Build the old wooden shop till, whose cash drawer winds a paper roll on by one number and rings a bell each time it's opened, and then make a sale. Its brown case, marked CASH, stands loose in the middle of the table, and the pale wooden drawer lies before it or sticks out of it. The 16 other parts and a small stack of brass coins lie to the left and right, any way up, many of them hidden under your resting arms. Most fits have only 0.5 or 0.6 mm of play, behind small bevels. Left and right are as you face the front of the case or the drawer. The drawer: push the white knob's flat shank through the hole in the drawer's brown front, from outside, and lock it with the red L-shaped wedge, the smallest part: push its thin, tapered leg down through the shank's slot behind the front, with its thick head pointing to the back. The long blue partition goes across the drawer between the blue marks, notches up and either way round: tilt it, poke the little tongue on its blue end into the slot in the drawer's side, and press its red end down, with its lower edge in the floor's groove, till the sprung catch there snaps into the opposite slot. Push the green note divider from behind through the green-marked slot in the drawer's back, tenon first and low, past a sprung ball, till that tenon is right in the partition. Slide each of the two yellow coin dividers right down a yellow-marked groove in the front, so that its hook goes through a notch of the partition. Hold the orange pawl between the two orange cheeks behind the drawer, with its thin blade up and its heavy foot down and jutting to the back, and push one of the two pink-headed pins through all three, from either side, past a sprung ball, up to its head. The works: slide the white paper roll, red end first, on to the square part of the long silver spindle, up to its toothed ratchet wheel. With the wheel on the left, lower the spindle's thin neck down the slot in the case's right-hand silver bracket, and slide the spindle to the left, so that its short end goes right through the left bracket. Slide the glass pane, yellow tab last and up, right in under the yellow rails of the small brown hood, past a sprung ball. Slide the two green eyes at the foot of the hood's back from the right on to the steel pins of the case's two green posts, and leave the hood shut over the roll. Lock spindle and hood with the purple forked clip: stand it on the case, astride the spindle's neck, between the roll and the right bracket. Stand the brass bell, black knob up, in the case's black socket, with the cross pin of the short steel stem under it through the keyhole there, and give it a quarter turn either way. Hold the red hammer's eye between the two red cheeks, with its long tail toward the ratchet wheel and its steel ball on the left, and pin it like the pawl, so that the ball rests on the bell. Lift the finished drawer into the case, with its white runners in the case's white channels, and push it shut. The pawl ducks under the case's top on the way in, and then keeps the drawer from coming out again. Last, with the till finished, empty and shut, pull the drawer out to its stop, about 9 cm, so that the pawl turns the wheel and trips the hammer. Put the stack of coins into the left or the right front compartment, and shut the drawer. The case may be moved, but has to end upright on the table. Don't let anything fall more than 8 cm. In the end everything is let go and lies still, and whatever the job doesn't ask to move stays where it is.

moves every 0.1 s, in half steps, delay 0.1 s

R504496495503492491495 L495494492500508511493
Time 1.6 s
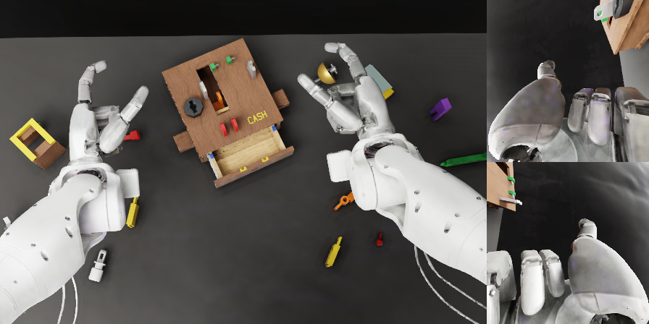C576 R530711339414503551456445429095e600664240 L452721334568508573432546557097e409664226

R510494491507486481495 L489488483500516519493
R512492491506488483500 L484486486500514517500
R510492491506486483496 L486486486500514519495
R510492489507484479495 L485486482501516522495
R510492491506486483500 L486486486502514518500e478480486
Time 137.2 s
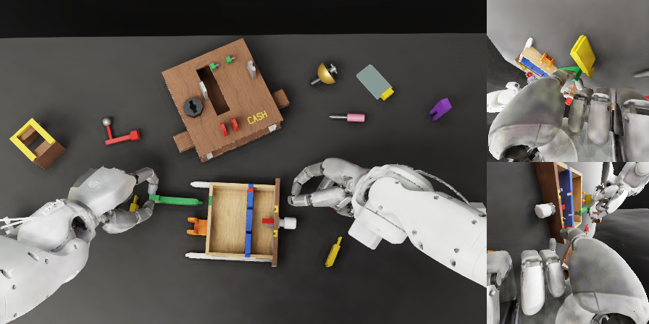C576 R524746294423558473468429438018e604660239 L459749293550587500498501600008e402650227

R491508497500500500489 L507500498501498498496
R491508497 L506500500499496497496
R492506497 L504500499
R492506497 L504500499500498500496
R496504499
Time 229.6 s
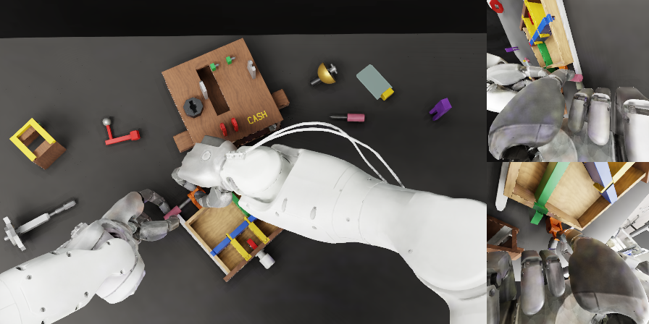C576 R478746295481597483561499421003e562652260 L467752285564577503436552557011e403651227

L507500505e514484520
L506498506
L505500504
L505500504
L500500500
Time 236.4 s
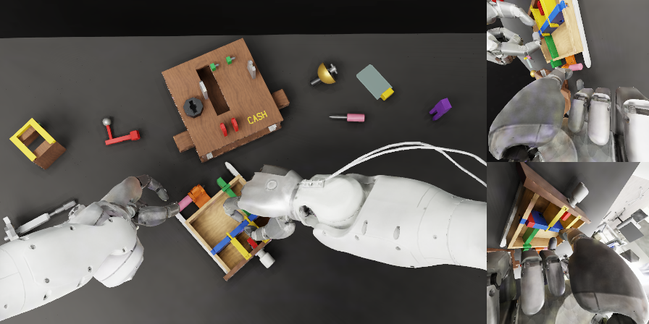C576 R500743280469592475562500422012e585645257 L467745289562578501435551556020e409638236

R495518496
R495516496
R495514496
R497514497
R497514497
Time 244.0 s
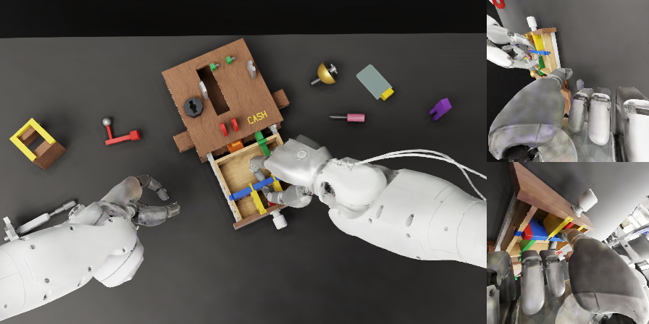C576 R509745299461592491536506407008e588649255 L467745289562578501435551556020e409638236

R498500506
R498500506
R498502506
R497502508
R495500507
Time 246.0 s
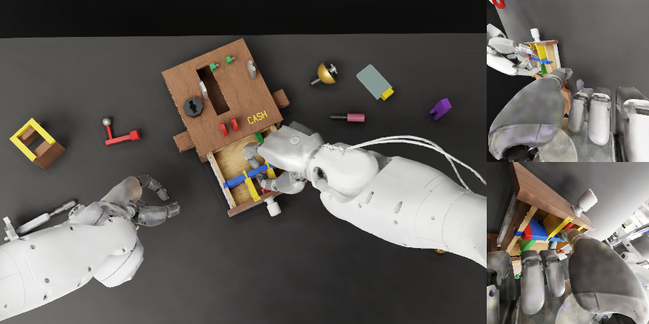C576 R506745305461592491536506407008e584651256 L467745289562578501435551556020e409638236

R495500507
R495500507
R498500506
R498500506
hold
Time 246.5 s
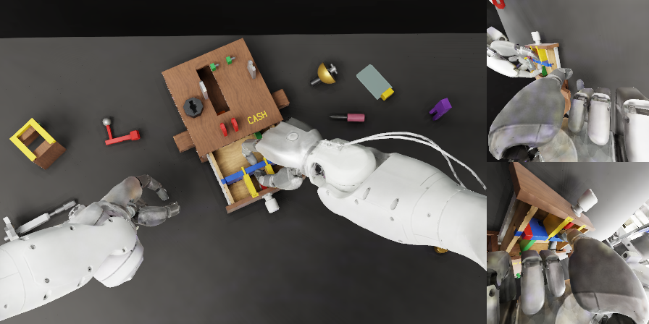C576 R505745307461592491536506407008e583651256 L467745289562578501435551556020e409638236

hold
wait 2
R501500498500498500514
R501500498500500500512
R500500500500500500505
hold
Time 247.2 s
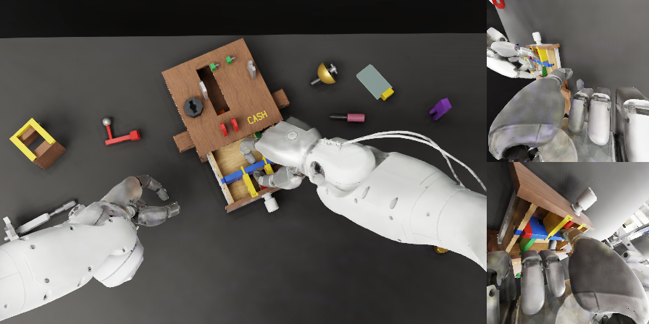C576 R505745307461591491536506407014e582651256 L467745289562578501435551556020e409638236

hold
hold
R506486500
R514470503
R518464509
R519462507
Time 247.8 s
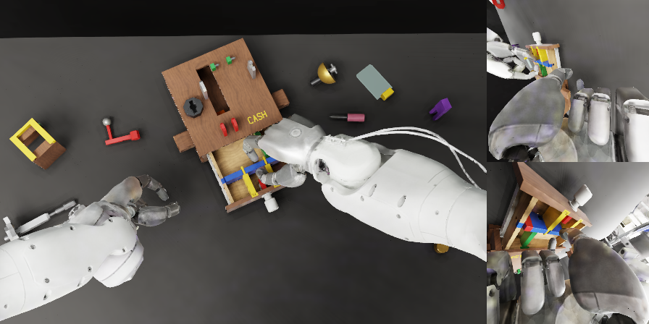C576 R507741307460591490537506407014e585649256 L467745289562578501435551556020e409638236

R511478504
R503496503
hold
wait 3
R524486504500508494500 L500472500
R546472508500516487500 L500446500
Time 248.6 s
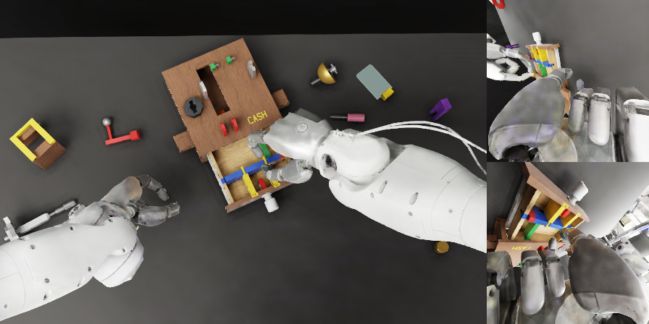C576 R509737308461592491535506407014e588645256 L467744289562578501435551556020e408637236

R541474510500512489500 L497452501500498500507
R527484508500508494500 L497468501500500500507
R523486506500508494500 L497474501e505468504
R522486504500508494500 L498474499e509464505
R519486505501508496500 L503472503
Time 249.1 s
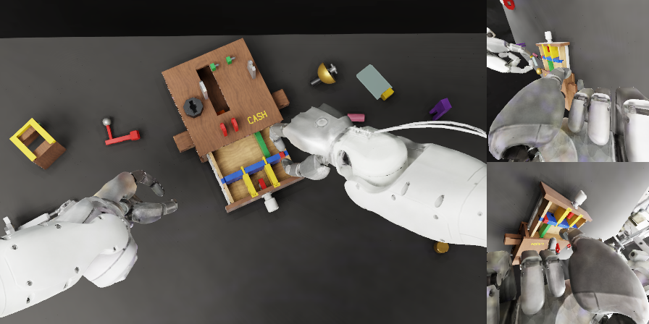C576 R518732310469595494526503404014e594639254 L466734289562578501435551556026e406629234

R519488505499506496500 L502476501
R516490504499504496500 L498482499
R513492505501504496500 L498484499
R513492505499504496500 L500484500e511474506
R512492502499504497500 L500486500e514472507
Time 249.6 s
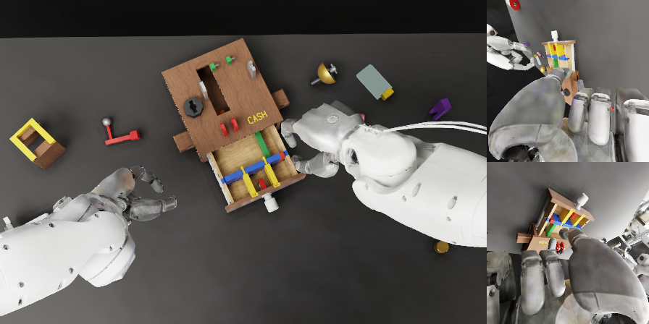C576 R522729310472596496522502402014e596636253 L466728289562578501435551556026e406624234

R510492502501504498500 L502484501
R510494502501504498500 L500488500
R509494503501504498500 L498490499
R509496503 L499490497
R508496503499502497500 L500492500e511480504
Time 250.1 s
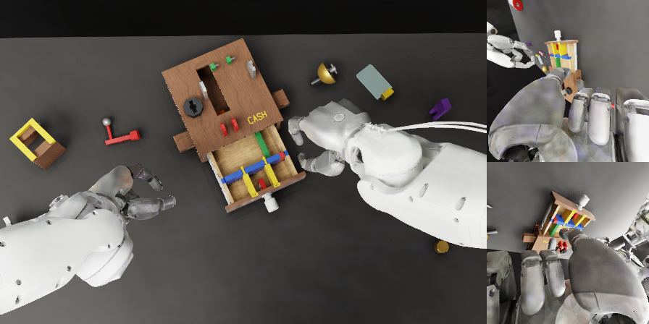C576 R525728311474597497519502402014e598634252 L467724290562578501435551556026e408619234

R506496500 L500494500e514478507
R506494502501502498500 L502490501
R506496502 L500492500
R506496502500504500500 L500494500
R506496500 L499494497
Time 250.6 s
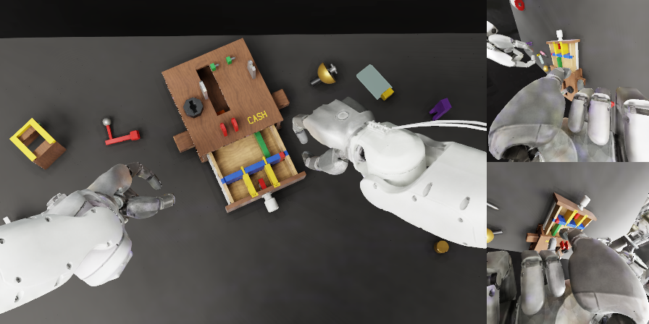C576 R527727311476597497517501401014e599633252 L467722290562578501435551556026e409616235

R506496502501502498500 L499494497
R506496502 L500494500e511484504
R506496500499502497500 L500494500e513482505
R506496502 L503492499
R506496502 L501492498
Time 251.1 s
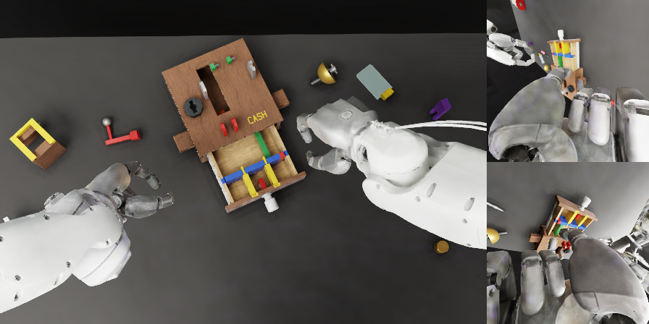C576 R528726312477597498515501401014e599632251 L466721290562578501435551556026e410613235

R504496501500502500500 L500494500
hold
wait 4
Le500500500
L506502502502506501500e503502503
L511502506505512504500e506504506
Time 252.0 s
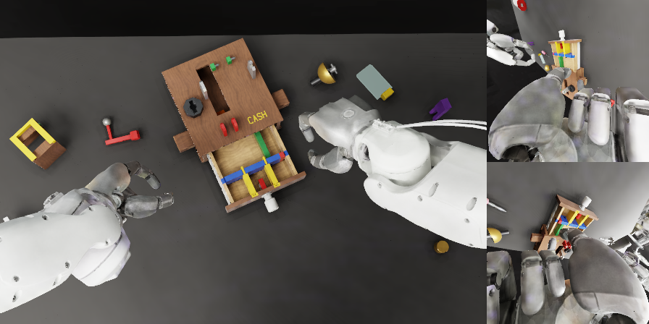C576 R529725312478597498514501401014e600632251 L467720290562578500435551557026e410613235

L516502508509518505500e509506510
L523504508511524506500e513506511
L528504510514530507500e516508514
L533506510516536510500e518510515
L538508507516540510500e520512516
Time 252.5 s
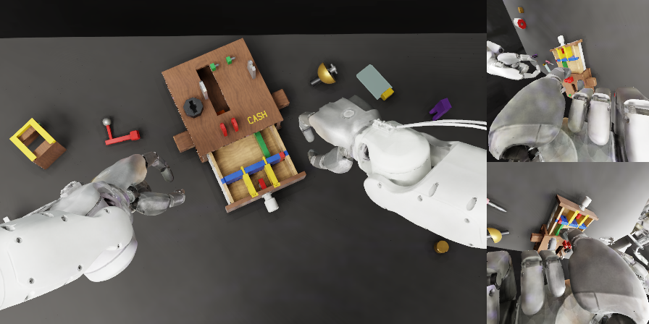C576 R529725312478597498514501401014e600632251 L473721293555583495449539577026e414615238

L543510505516542510500e523514519
L544512501517546512500e525516520
L547516500518548515500e527516518
L548518496518550515500e529518519
L550520492518552515500e529520519
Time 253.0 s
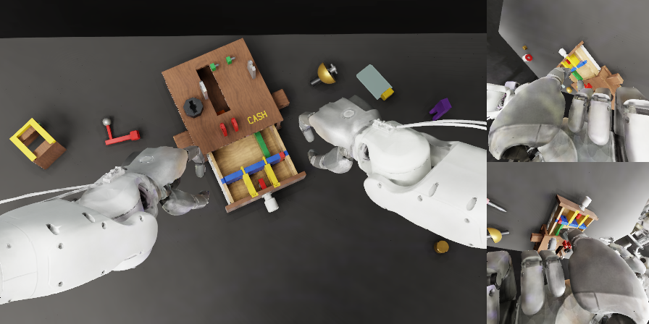C576 R529725312478597498514501401014e600632251 L484723294542590488481521596026e420618242

L548522492518552515500e530520517
L547522487518554515500e530520517
L545524487519554518500e531522515
L541526487519552518500e533522514
L539526486519550518500e533522514
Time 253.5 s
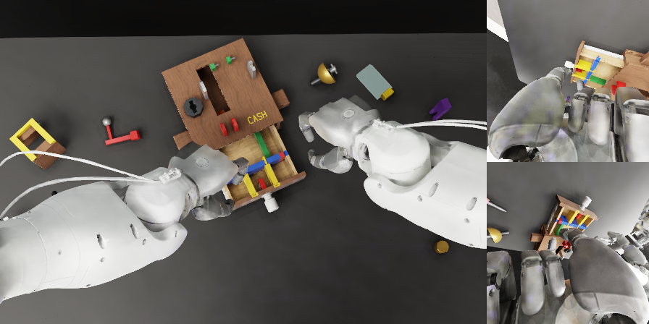C576 R529725312478597498514501401014e600632251 L497730292518598490534503594026e429624247

L539526486519550518500e532524512
L536526488517548517500e530524511
L533526491517542517500e531522509
L531524492517540517500e529520508
L528520493517538517500e528520506
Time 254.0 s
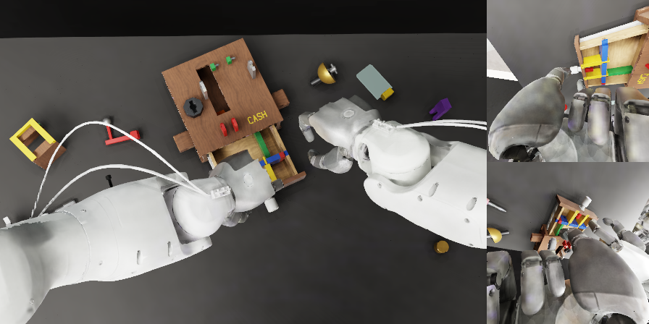C576 R529725312478597498514501401014e600632251 L506735290501600503568497574026e436629249

L525518496516534514500e524518504
L522516497515530512500e522516504
L520514499513526511500e520514503
L518512498512522509500e518512502
L515510499510516508500e515510501
